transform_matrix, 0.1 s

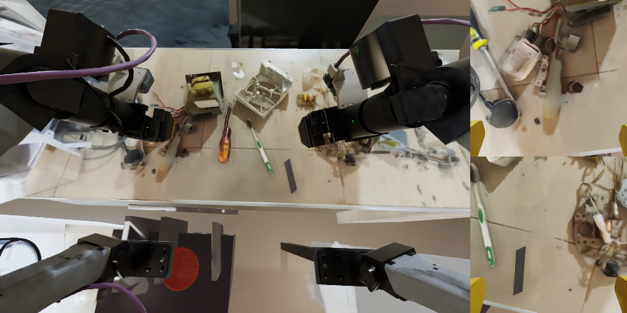R 283 -176 167, 35 9 -93, 26 -97 0, 92. L 281 223 171, 34 -6 -94, -18 -98 0, 92. Camera 67 11 548, 36 3 -93, 3 -100 -2
right matrix: 0.902 0.256 0.348 0.283 0.239 -0.967 0.092 -0.176 0.360 0.000 -0.933 0.167; gripper: 0.092
left matrix: 0.923 -0.175 0.343 0.281 -0.163 -0.984 -0.064 0.223 0.349 0.003 -0.937 0.171; gripper: 0.092

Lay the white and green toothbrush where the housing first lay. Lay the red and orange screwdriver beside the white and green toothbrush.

right matrix: 0.901 0.256 0.350 0.283 0.238 -0.967 0.093 -0.176 0.362 0.000 -0.932 0.167; gripper: 0.093
left matrix: 0.920 -0.175 0.351 0.284 -0.163 -0.985 -0.063 0.223 0.356 0.001 -0.934 0.174; gripper: 0.093
